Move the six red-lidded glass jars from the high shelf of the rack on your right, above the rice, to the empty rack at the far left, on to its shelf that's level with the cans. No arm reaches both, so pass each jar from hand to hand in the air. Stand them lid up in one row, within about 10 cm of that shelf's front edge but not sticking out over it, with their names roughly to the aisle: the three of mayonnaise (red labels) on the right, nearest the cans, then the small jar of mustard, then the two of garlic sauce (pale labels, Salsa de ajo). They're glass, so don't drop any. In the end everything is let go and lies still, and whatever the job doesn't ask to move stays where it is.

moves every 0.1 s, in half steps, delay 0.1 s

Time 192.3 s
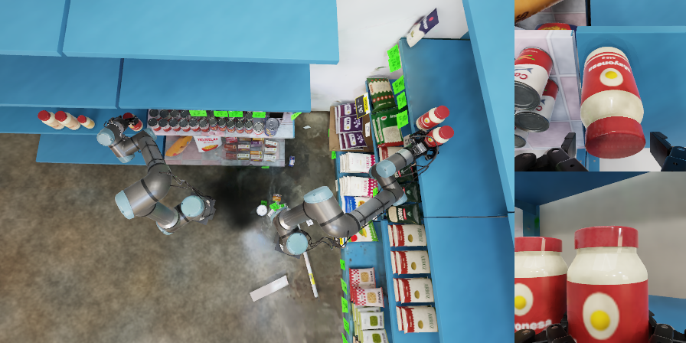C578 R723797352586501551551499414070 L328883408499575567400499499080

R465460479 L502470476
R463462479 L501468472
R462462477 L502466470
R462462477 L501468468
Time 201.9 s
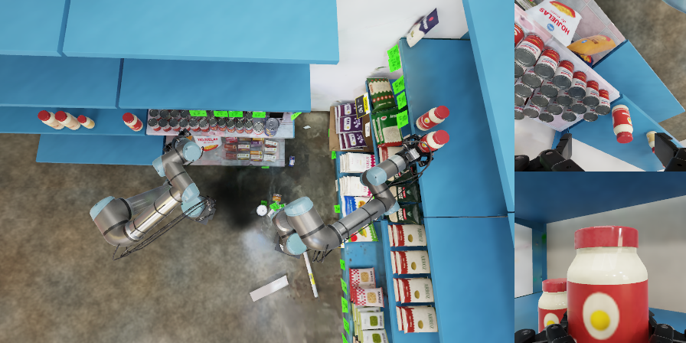C578 R703781340586500551551499414070 L405834359453576544432500426087

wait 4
R483508517500496500490
R432532558500482500490
R349568613500460500490
R247612666500434500490
R271598645500440500490
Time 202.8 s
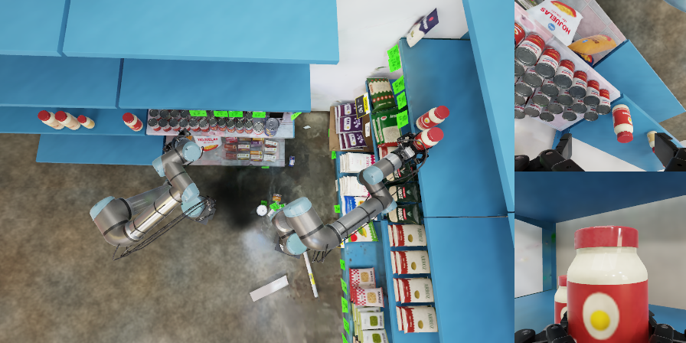C578 R693786349581500559559499419070 L405834359453576544432500426087

R323576605500454500490
R254596613500440500490
R306576582500454500490
R188614601500428500490
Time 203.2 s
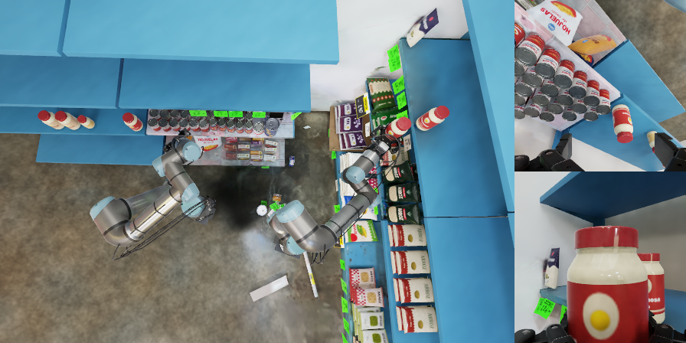C578 R669795363567500574574499433070 L405834359453576544432500426087

R246592573500442500490
R302570551500456500490
R213596541500438500490
R272576526500450500490
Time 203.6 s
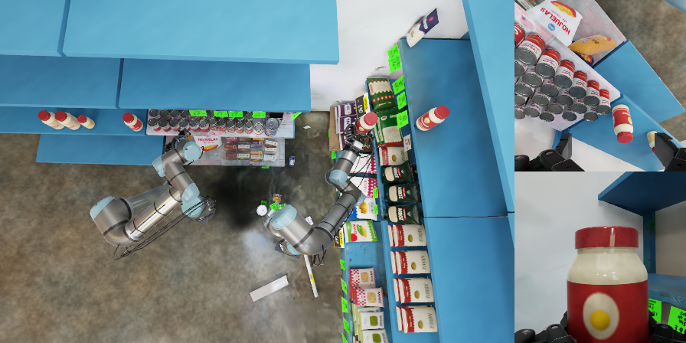C578 R636807373545500589589499455070 L405834359453576544432500426087

R152612507500426500490
R223590497500440500490
R287568491500454500490
R222586459498440501490
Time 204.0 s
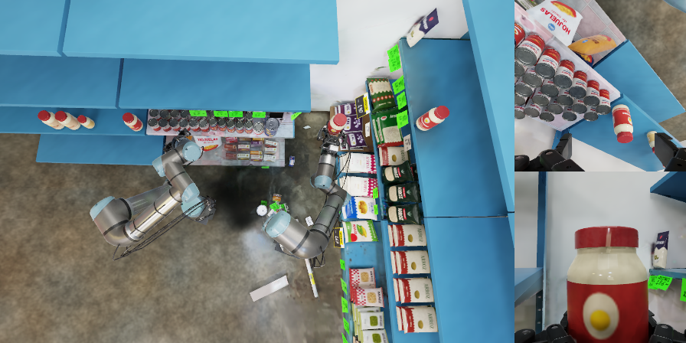C578 R605817375523500597597499477070 L405834359453576544432500426087

R285566462498454501490
R203588423498436501490
R268570432500450500490
R233580400500440500490
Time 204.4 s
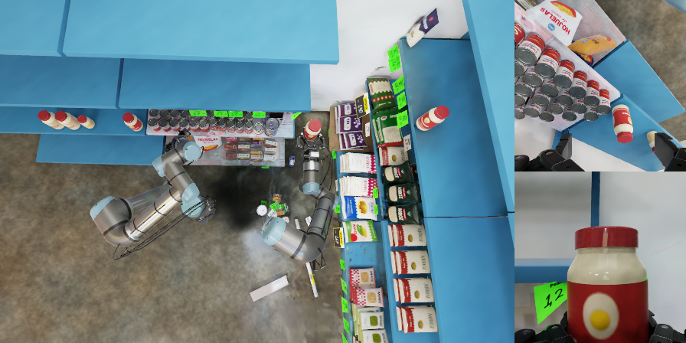C578 R571827369498500600600499502070 L405834359453576544432500426087

R301560418500454500490
R298560402500452500490
R335548412500460500490
R380536432500472500490
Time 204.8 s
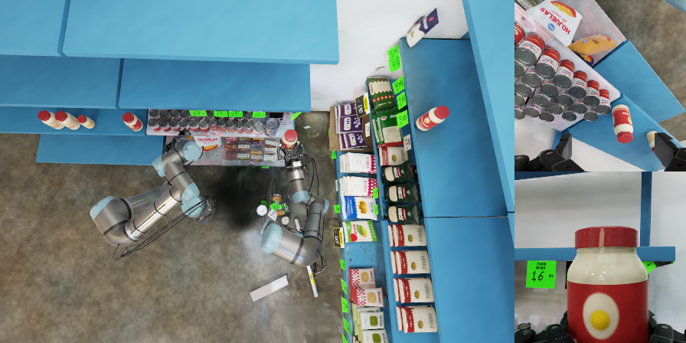C578 R549834360480500598598499520070 L405834359453576544432500426087

R423524455498482501490
R459514474498490501490
R479508488
R490506495
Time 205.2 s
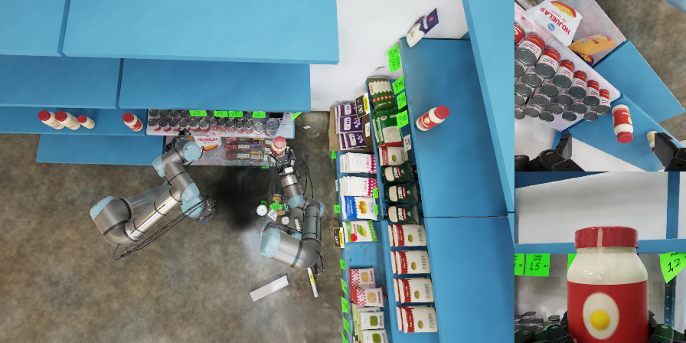C578 R537837354471500596596499529070 L405834359453576544432500426087

R495504498
R497504499
hold
hold
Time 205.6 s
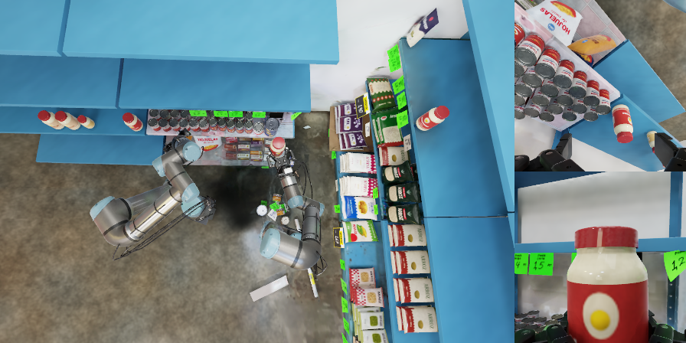C578 R536837353470500596596500530070 L405834359453576544432500426087

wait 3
R494498506
R473496518502494499490
R435496538502484499490
R387496559502474499490
R330502577500462500490
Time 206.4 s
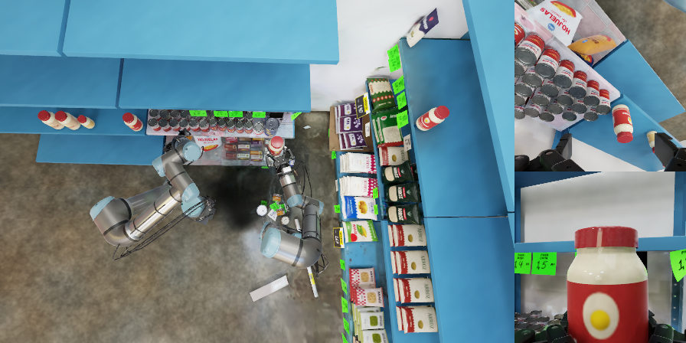C578 R532837356467500594594500533070 L405834359453576544432500426087

R272514587500454500490
R306514569500462500490
R261528562500456500490
R215542546500452500490
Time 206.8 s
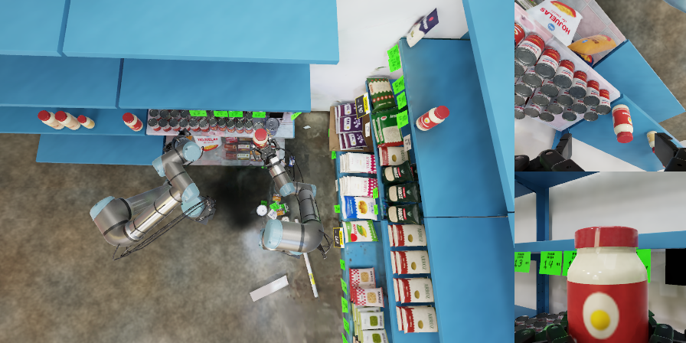C578 R508839365451501587587500549070 L405834359453576544432500426087

R263538531500460500490
R216554512501456502490
R286544500501468502490
R240560478501462502490
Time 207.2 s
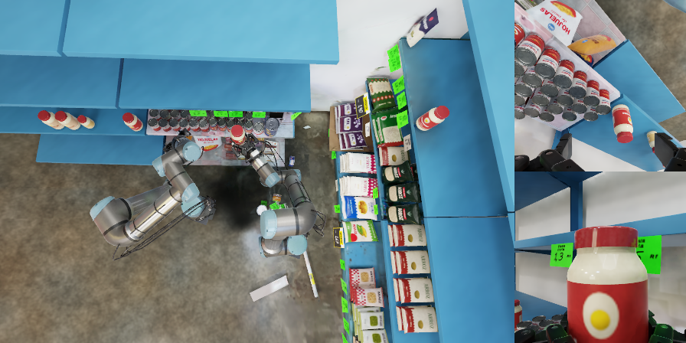C578 R477844369436501577577500564070 L405834359453576544432500426087

R303546477500472500490
R256562453500466500490
R233574429500464500490
R280562436500470500490
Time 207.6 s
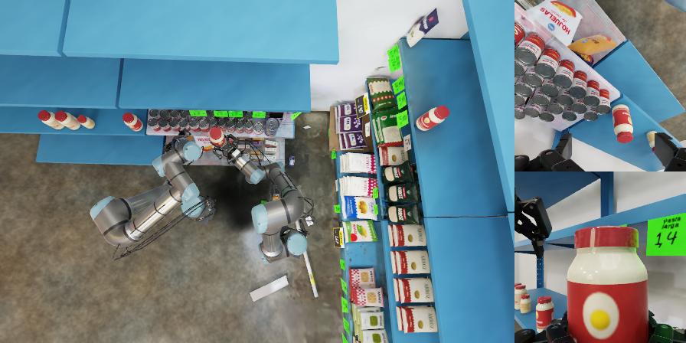C578 R449851365426501567567500574070 L405834359453576544432500426087

R276568420502470499490
R301564418502472499490
R336554427502478499490
R385540445501484502490
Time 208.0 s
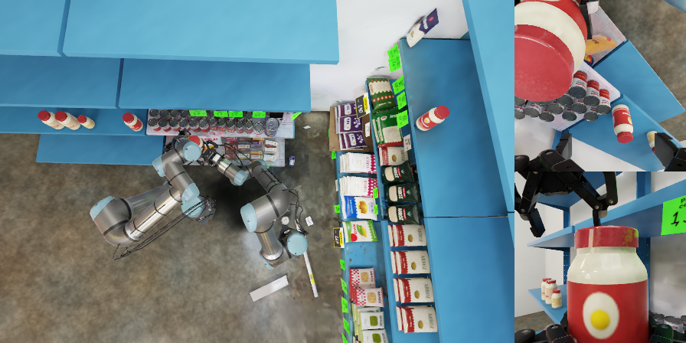C578 R423859356418501558558500582070 L405834359453576544432500426087

R430524465501490502490
R464512481
R482506492
R490502495
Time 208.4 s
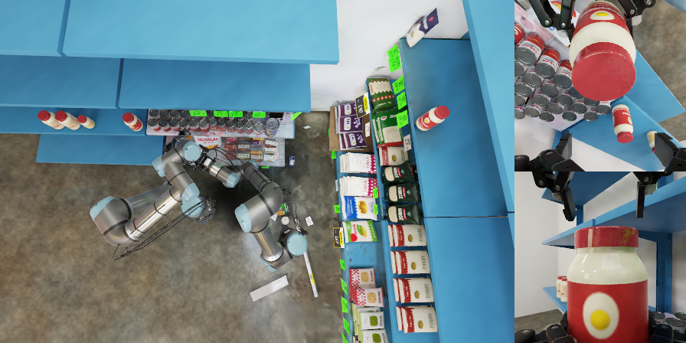C578 R415862352416500554554500584070 L405834359453576544432500426087

R495500498
hold
hold
hold
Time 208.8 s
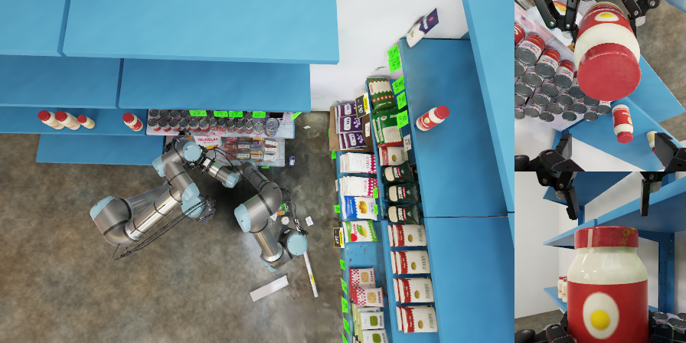C578 R414862352416500554554500584070 L405834359453576544432500426087

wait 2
R494496506
R485492512
R476488517
R471488521
R468486522
R468486522
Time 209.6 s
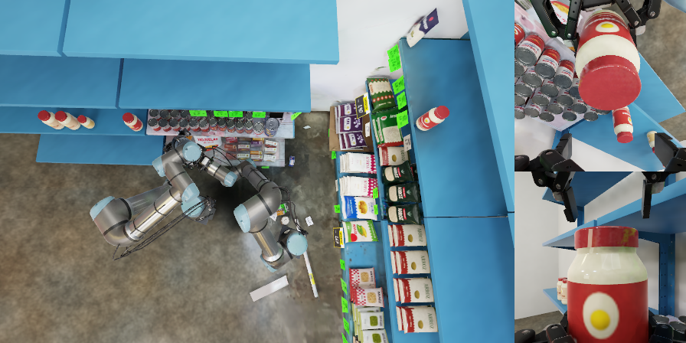C578 R411860354416500554554500584070 L405834359453576544432500426087

R473488518
R476488517
R478488516
R479488514
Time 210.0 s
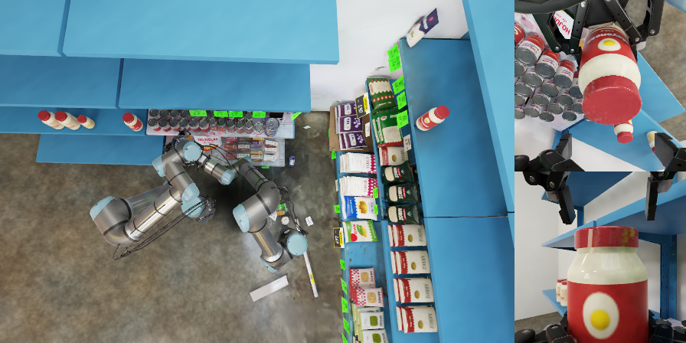C578 R408858356416500554554500584070 L405834359453576544432500426087

R481486513
R483484512
R485484512
R486484509
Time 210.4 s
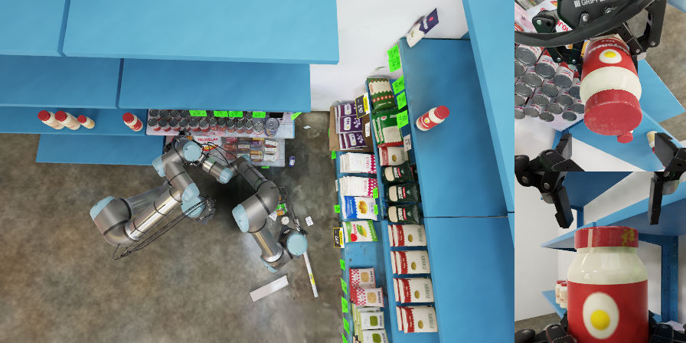C578 R406857357416500554554500584070 L405834359453576544432500426087

R488486508
R490486508
R492486507
R493488505
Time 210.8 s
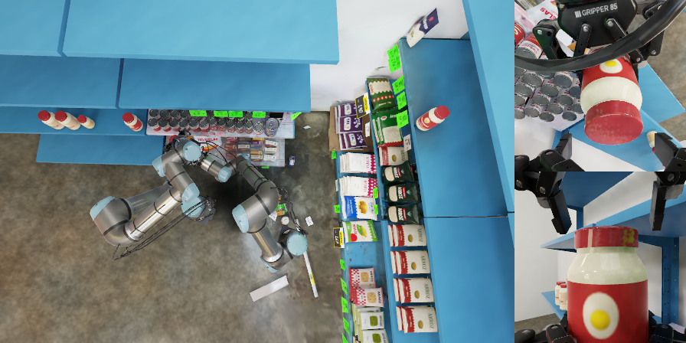C578 R405855358416500554554500584070 L405834359453576544432500426087

R495488504
R495488504
R497486503
R497486503
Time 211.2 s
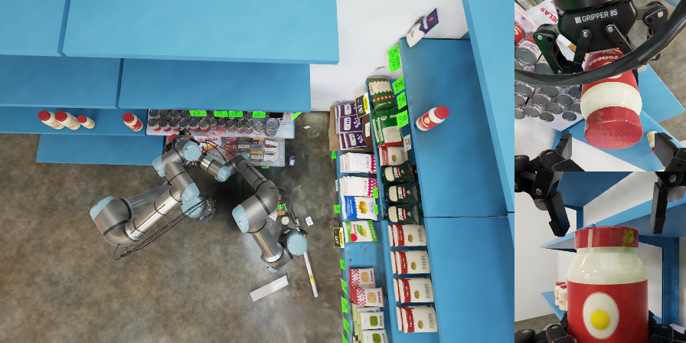C578 R404854359416500554554500584070 L405834359453576544432500426087

R496486501
R496486501
R496486501
R496486501
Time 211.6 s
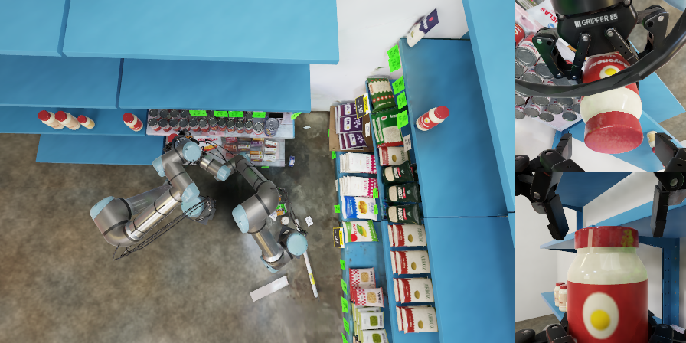C578 R404853360416500554554500584070 L405834359453576544432500426087

R496486501
R498488501
R499488503
R499488503
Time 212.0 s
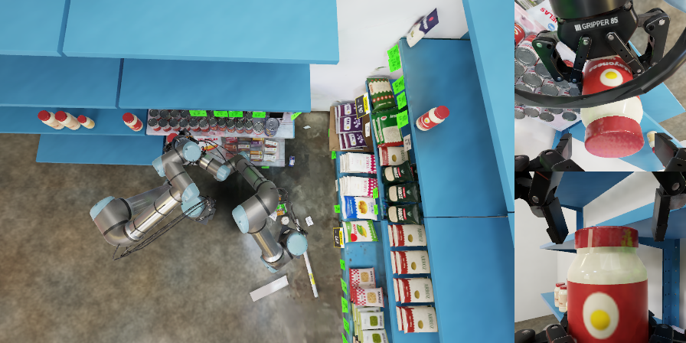C578 R403852360416500554554500584070 L405834359453576544432500426087

R497486503
R498488501
R498490501
R500492500
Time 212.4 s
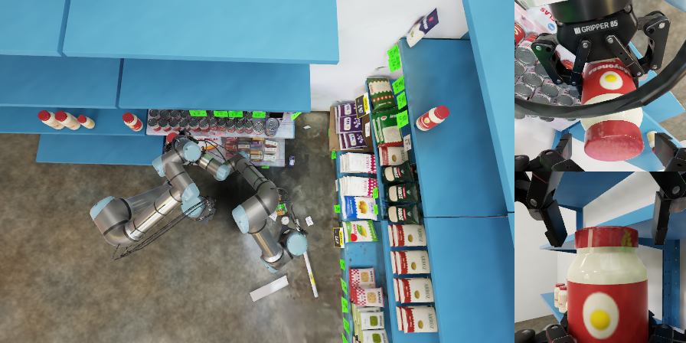C578 R403852360416500554554500584070 L405834359453576544432500426087

R500492500 L499500498500500500460
R500494500 L499500498500500500460
R500494500 L499500498500500500460
R499496498
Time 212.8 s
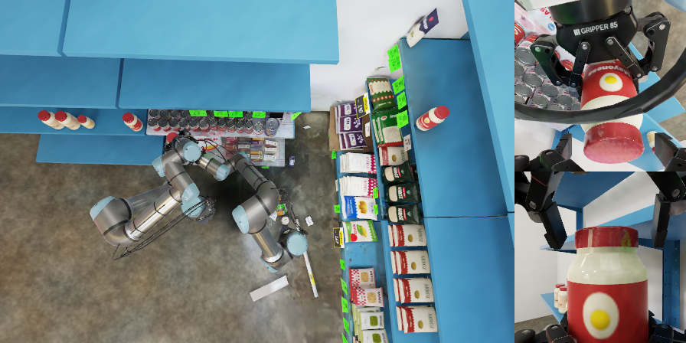C578 R403851360416500554554500584070 L405834359453576544432500426073

L500500500500500500460
L500500500500500500460
L500500500500500500460
L500500500500500500460
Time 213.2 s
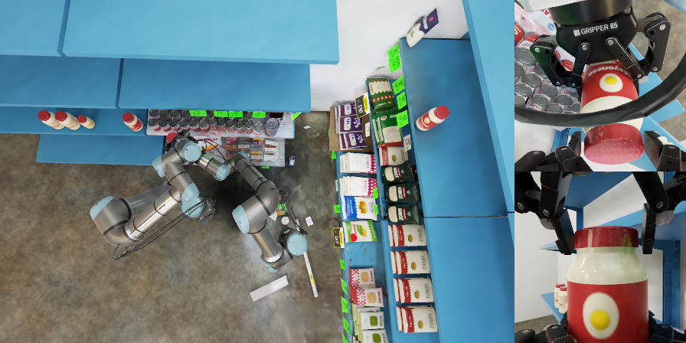C578 R403851360416500554554500584070 L405834359453576544432500426069

hold
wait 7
R500500500500500500518
R500500500500500500518
R500500500500500500518
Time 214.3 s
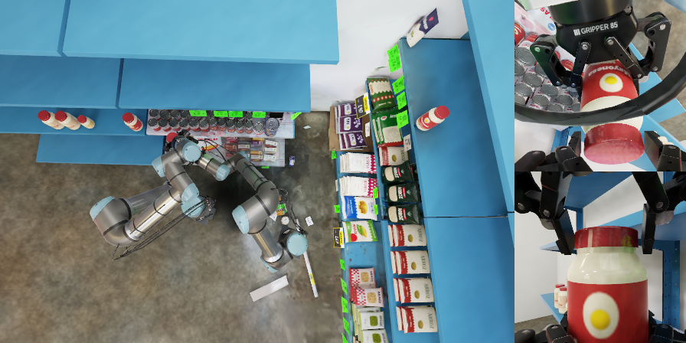C578 R403851360416500554554500584070 L405834359453576544432501426069

R500500500500500500518
R500500500500500500517
R499512504
R499512504
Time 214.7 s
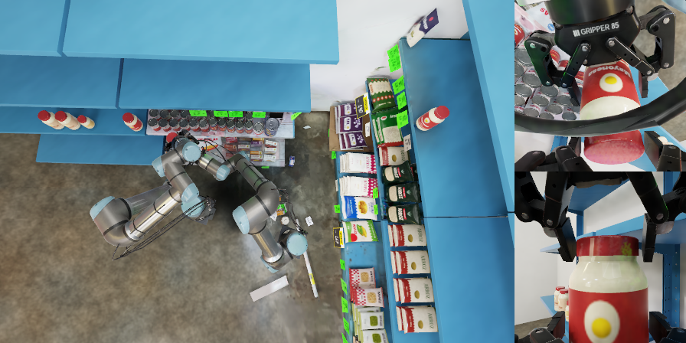C578 R403849360416499554554499584087 L405834359453577544432500426069

R499512504
R499510503
R499508503
R501504502
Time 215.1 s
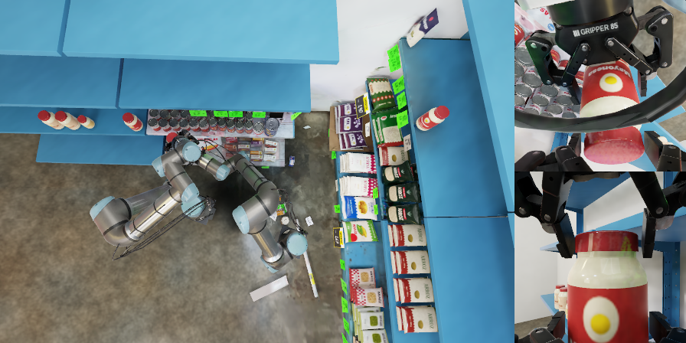C578 R403850360416500554554500584087 L405834359453576544432500426069

hold
hold
R509490495 L493494505
R515484488 L486488509
R522478484 L479482514
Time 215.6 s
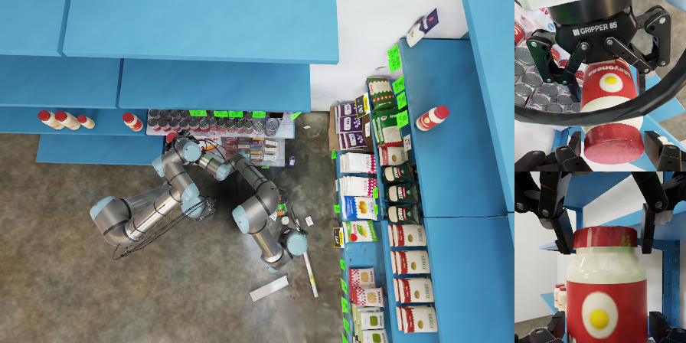C578 R403851360416500554554500584087 L405834359453576544432500426069

R527472480 L474476518
R529470479 L473472518
R531468479 L471472519
R524474483 L478478514
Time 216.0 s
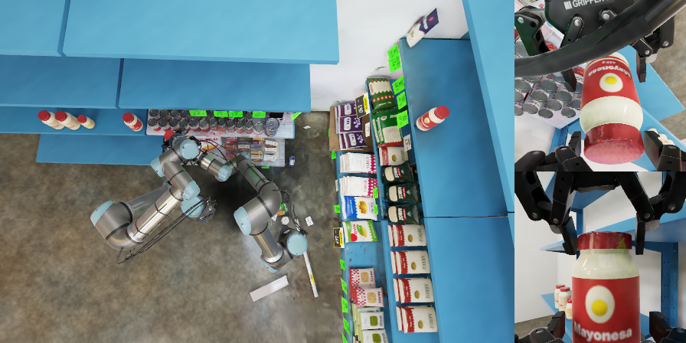C578 R406848358416500554554500584087 L402832362453576544432500426069

R517480488 L484484510
R510488492 L491490505
R506492494 L495494504
R503494497 L498496501
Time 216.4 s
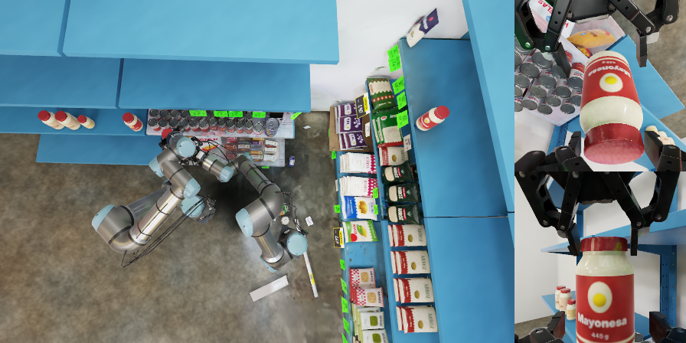C578 R408846357416500554554500584087 L400830363453576544432500426069

hold
hold
hold
hold
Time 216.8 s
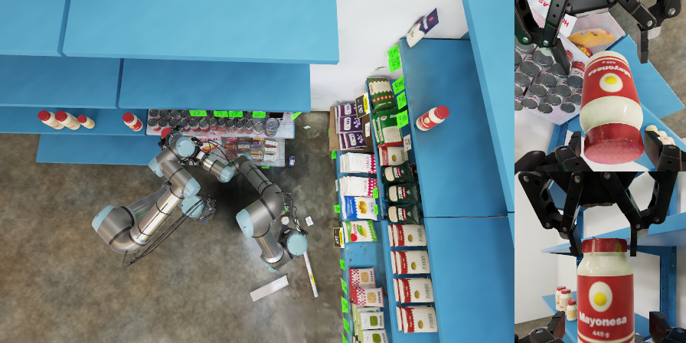C578 R409846357416500554554500584087 L399829363453576544432500426069

hold
hold
hold
hold
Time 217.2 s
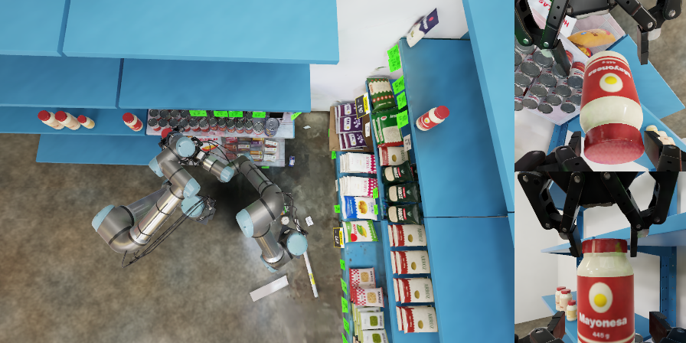C578 R409845357416500554554500584087 L400829363453576544432500426069

R498504501
hold
hold
hold
hold
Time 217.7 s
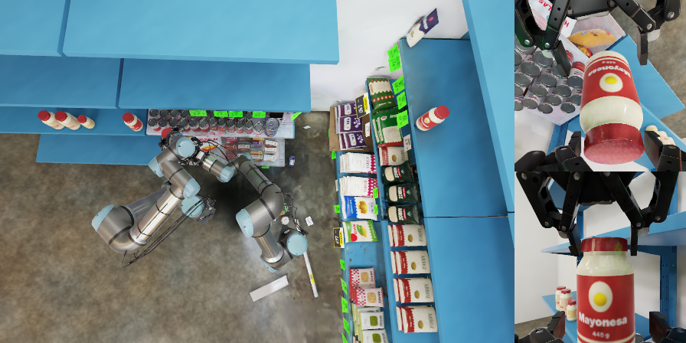C578 R408846357416500554554500584087 L400829363453576544432500426069

hold
L498502501
L494506502496498499490
L486512503490498497490
L475520507485496495490
L464528511482496492490
L449534518480496490490
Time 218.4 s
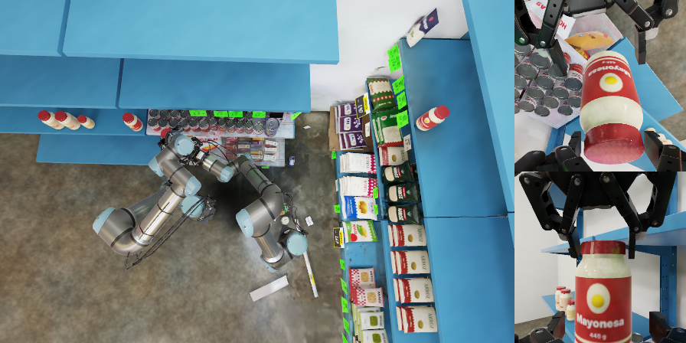C578 R408846357416500554554500584087 L397831363453579540433498426069

L434540523481496488490
L417542529482496485490
L399544532484498485490
L379544535488500483490
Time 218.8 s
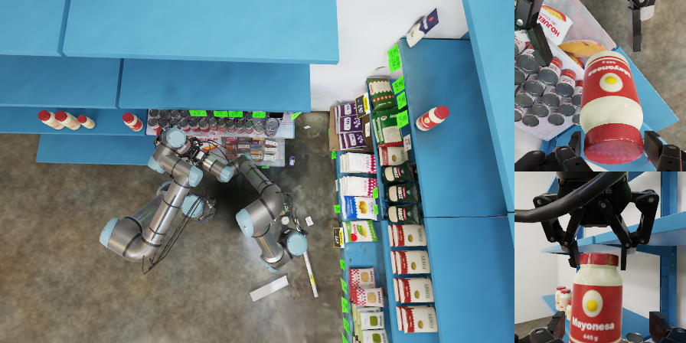C578 R408846357416500554554500584087 L389836366457584532434495425069

L361542533492504484490
L344540528497506486490
L331536520501508491490
L323530510505508496490
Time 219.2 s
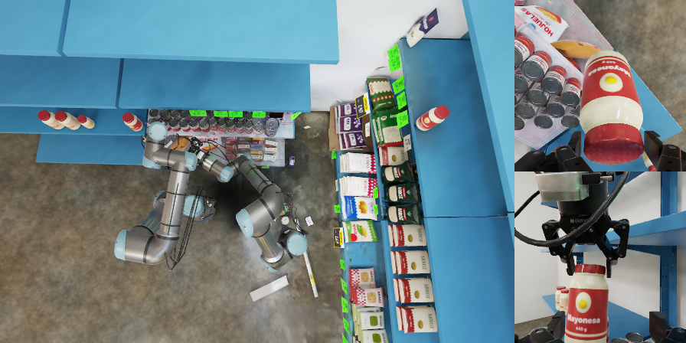C578 R408846357416500554554500584087 L375841369463588530433497425069

L323526499508508499490
L331520490510508503490
L347516482508508506490
L374512479508506506490
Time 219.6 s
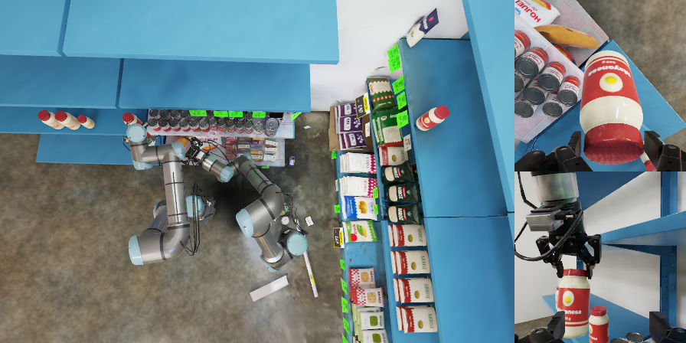C578 R408846357416500554554500584087 L354844370465587533431499428069

L406508480506506504490
L440504485503504503490
L465502491
L482500498
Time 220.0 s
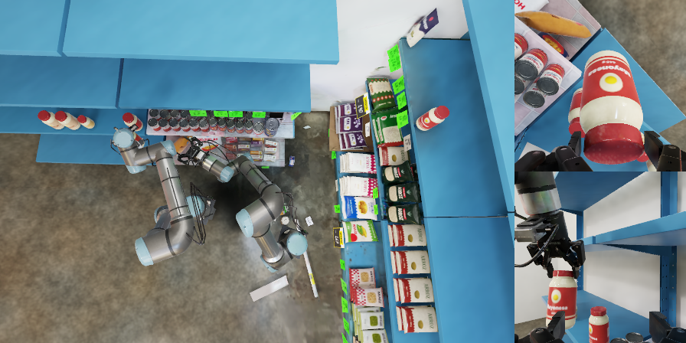C578 R408846357416500554554500584087 L341845367464586536429500429069

L491500499
hold
hold
hold
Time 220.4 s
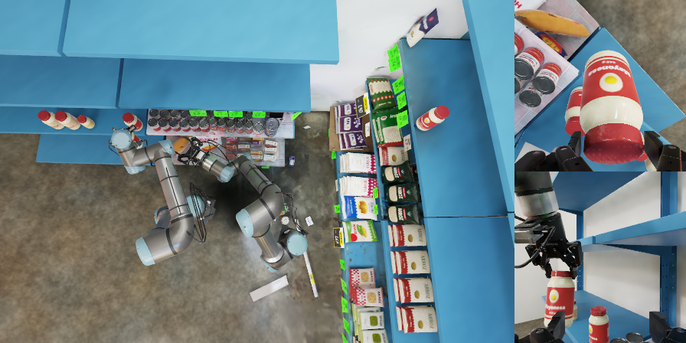C578 R408846357416500554554500584087 L340846367464586536429500430069

hold
L503498501
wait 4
L499502503
L493510511499506498490
L483524525497516497490
L470538540496528495490
L456554554497538492490
L440568564499548492490
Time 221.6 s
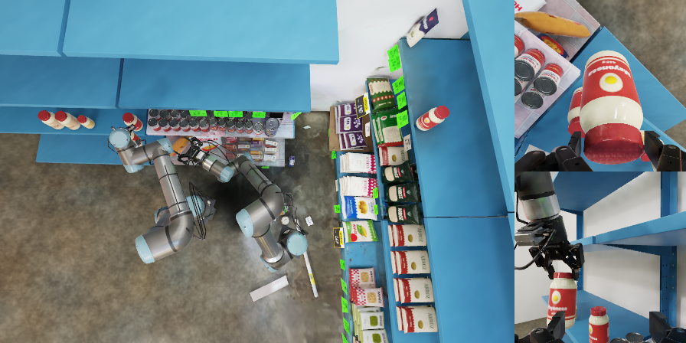C578 R408846357416500554554500584087 L338848371468587538424500435069

L425580569502556493490
L410588570506562494490
L396594565510566499490
L387598557515568501490
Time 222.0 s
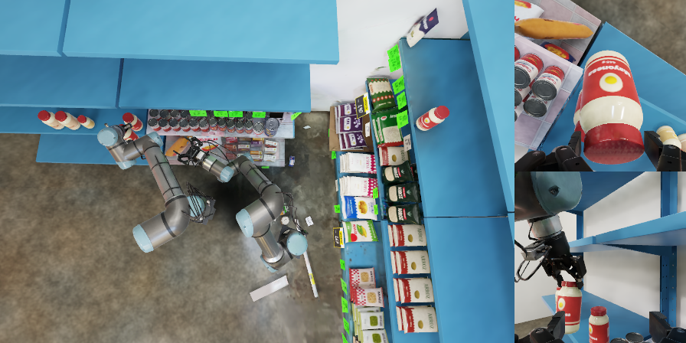C578 R408846357416500554554500584087 L329858379481587545411503455069

L380598545521566505490
L380594532524562508490
L383588518525556510490
L395578508525550510490
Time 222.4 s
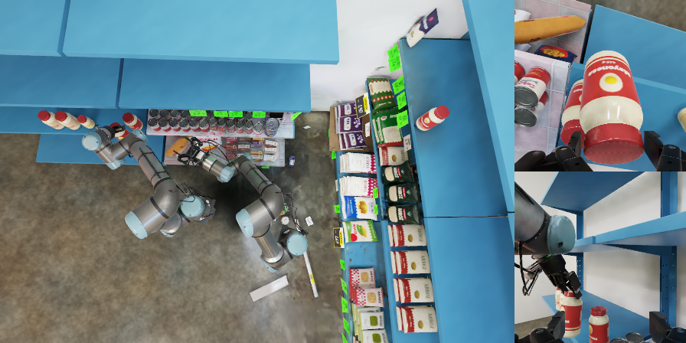C578 R408846357416500554554500584087 L317868384491584554403504478069

L411566500523540511490
L435548496518530508490
L456532496513518506490
L475518496508510504490
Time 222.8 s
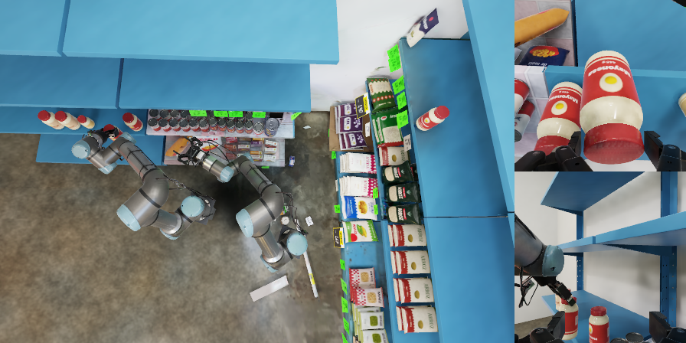C578 R408846357416500554554500584087 L306877385499578563400501497069

L487510498505506502490
L493506498
L496504499
hold
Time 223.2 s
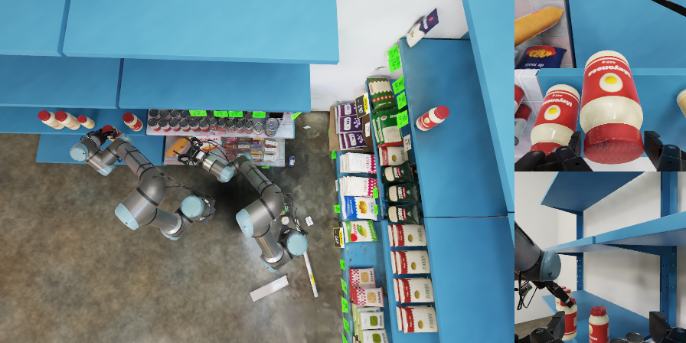C578 R408846357416500554554500584087 L304878385500577564400500499069

hold
hold
hold
hold
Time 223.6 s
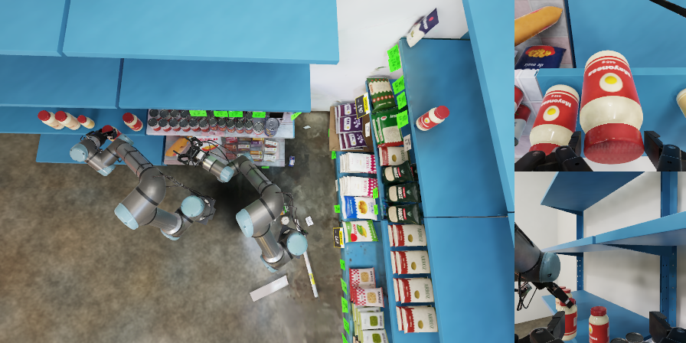C578 R408846357416500554554500584087 L304878385500576565400500500069

hold
R515490507500504500500
R558466526500516500500
R623432554500532500500
R703396576500552500500
R680410565500546500500
R742390567500560500500
